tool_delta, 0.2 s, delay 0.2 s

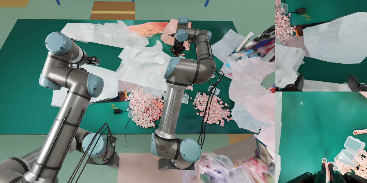R 337 999 909, 4 98 -17, 98 0 19, 8. L -253 658 541, 2 89 45, -100 0 5, 87. Camera 1078, 1 87 49, 100 -2 0

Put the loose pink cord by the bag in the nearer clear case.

R500499495500501500492 L500500500500500500501
